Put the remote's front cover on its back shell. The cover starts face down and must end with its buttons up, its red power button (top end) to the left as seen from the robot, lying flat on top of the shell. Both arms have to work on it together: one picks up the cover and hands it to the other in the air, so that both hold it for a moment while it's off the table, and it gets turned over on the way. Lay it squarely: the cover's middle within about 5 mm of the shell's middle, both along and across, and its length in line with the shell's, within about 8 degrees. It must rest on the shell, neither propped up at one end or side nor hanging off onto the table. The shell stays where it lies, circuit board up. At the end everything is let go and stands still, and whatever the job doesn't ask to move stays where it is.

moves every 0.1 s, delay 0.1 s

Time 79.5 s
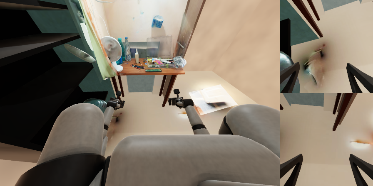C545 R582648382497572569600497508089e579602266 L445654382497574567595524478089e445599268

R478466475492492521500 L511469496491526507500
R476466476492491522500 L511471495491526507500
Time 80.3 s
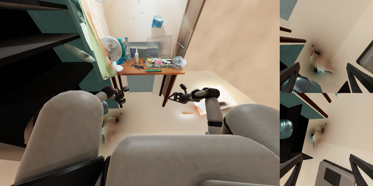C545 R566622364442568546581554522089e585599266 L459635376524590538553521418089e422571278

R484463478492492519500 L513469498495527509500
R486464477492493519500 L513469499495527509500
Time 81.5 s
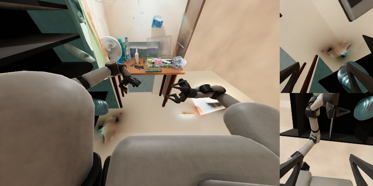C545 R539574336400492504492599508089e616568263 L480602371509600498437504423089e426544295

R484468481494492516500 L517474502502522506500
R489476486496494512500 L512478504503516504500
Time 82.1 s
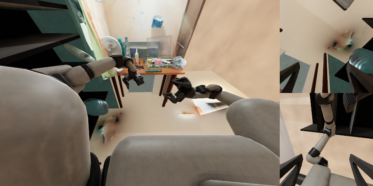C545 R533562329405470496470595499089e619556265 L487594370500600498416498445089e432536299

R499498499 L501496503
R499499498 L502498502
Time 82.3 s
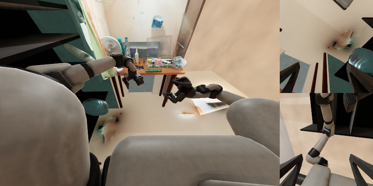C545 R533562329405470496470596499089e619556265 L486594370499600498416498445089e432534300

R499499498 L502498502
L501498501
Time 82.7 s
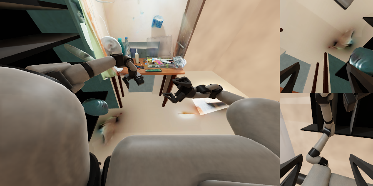C545 R533562329405470496470595499089e619556265 L487593371500600498416499446089e432534300

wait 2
B505499500
B509498500
B514497500
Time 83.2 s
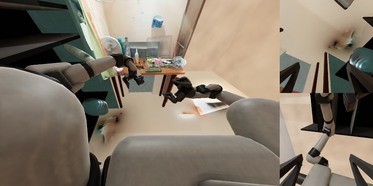C545 R533561329405470495470595499089e619556266 L487593371500600499416499446089e432534300

B518496500
B519496499
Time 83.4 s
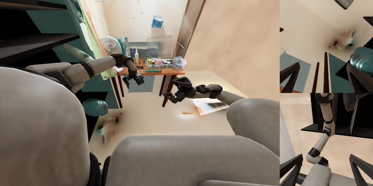C545 R535564325405470495470595499089e621559262 L489596367500600499416499446089e434537296

B519496499
B519496500
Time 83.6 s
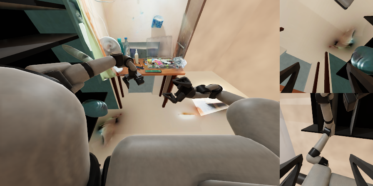C544 R531563329405470495470595498089e618557266 L485595370500600499416499446089e430536299

B519496500
B519496500
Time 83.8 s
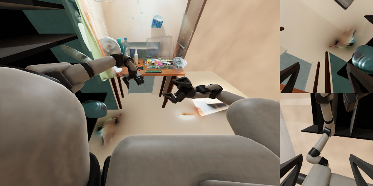C544 R534564326405470494470595498089e622558264 L488596367500600499417499445089e434537295

B519496500
B519496500
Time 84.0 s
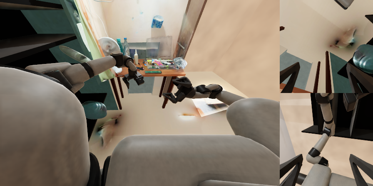C545 R536565324405470495470595499089e622559261 L490597366500600499416499446089e435537295

B519496500
B519496500
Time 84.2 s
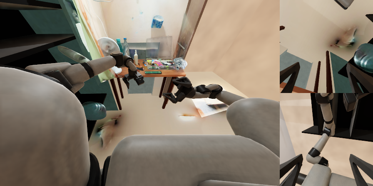C544 R536566327405470494470595498089e623560264 L490598368500600499416499445089e436538296

B519496500
B519496500
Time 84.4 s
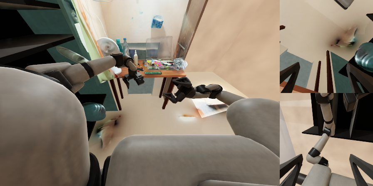C544 R535564325405470496470595499089e621558261 L489595367500600499416499446089e434536296

B518496500
B518496500
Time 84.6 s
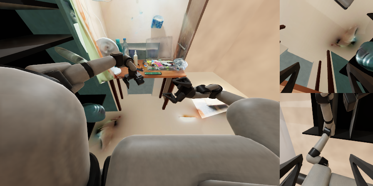C544 R533563326405470494470595498089e620557263 L487595367500600499416499445089e433536295

B518495500
B519495500
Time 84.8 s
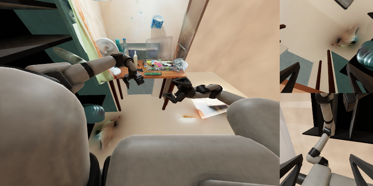C543 R533561327405470495470595499089e620556264 L487593369500600499416499446089e433534297

B519495500
B519496500
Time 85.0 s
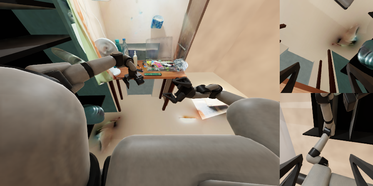C544 R533564325405470496470595499089e619559261 L488596367500600499415499447089e432537296

B519496500
B519496500
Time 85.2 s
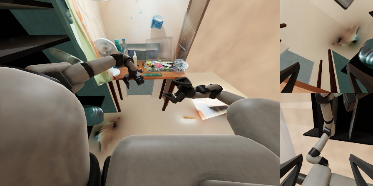C544 R532564325405470496470595499089e619558261 L487596367500600499416499446089e432536296

B519496500
B519496500
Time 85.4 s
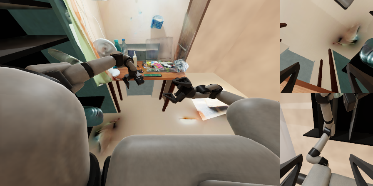C543 R535558323405470495470595498089e622552260 L489590365500600499416499445089e435531293

B519496500
B519496500
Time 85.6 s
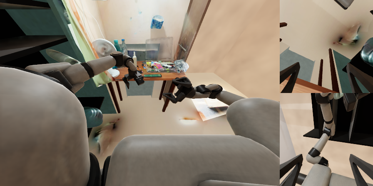C545 R533565323405470496470595499089e619559259 L488597365500600499415499447089e432538294

B519496500
B519496500
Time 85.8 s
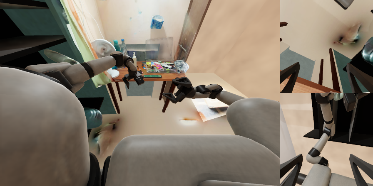C543 R533562324405470497470595499089e618556259 L488594367500600499415499448089e432535297

B519496500
B519496500
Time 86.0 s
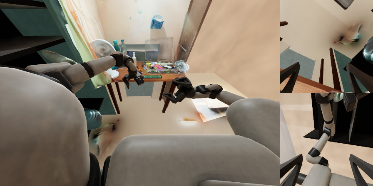C544 R535562324405470494470595498089e622556261 L489594366500600499416499445089e435535294

B519496500
B519496500
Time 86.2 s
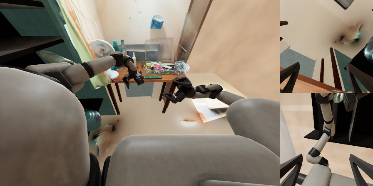C544 R535563325405470495470595499089e621557262 L489595367500600499416499446089e434535296

B519496500
B519496500
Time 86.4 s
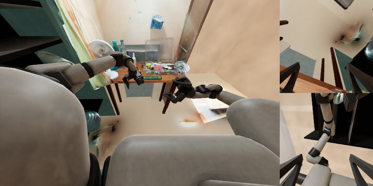C544 R535565330405470495470595499089e621560267 L489597372500600499416499446089e434538301

B519496500
B518495500
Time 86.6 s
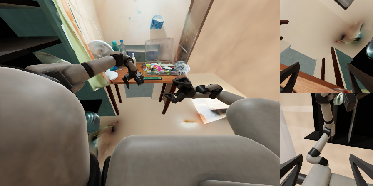C545 R531565321405470496470595499089e617559256 L486597363500600499415499447089e430538293

B518495500
B518495500
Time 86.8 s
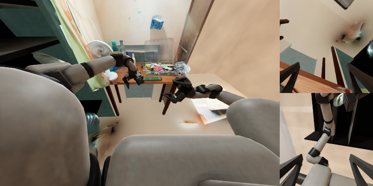C544 R533563326405470496470595499089e619558262 L487595368500600499416499446089e432536297

B519496500
B519496500
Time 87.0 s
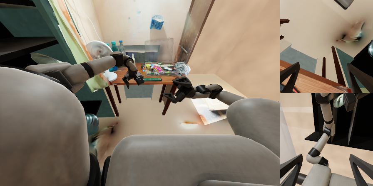C544 R534564326405470495470595498089e620558263 L487596367500600499416499445089e433536296

B519496500
B519496500
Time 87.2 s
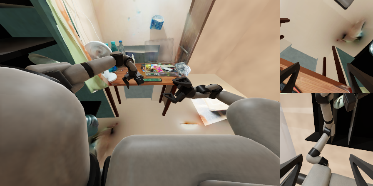C544 R534563326405470495470595499089e620558263 L488595368500600499416499446089e433536296

B519496500
B519496500
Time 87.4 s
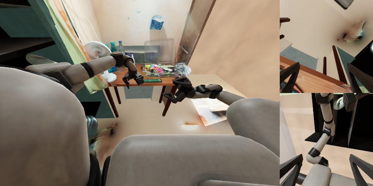C544 R536563325405470495470595498089e623557262 L490594367500600499416499445089e435535295

B519496500
B519496500
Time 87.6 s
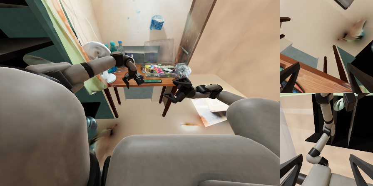C544 R535562325405470496470595499089e621556261 L489594367500600499416499446089e434534296

B519496500
B519496500
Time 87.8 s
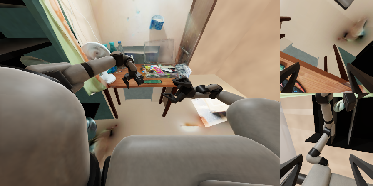C544 R533563325405470495470595499089e619557261 L487595367500600499416499446089e432536296

B519496500
B519496500
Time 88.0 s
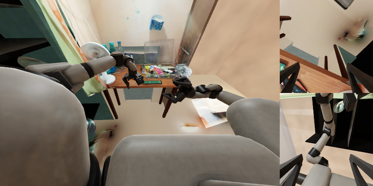C544 R534564325405470495470595499089e621559262 L488596366500600499416499446089e433537295

B519496500
B519496500
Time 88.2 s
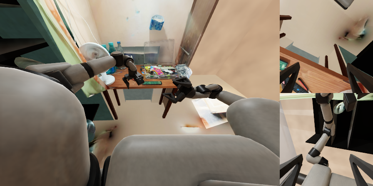C544 R531562326405470494470595498089e619556264 L485593367500600499417499445089e431534295

B519496500
B519496500
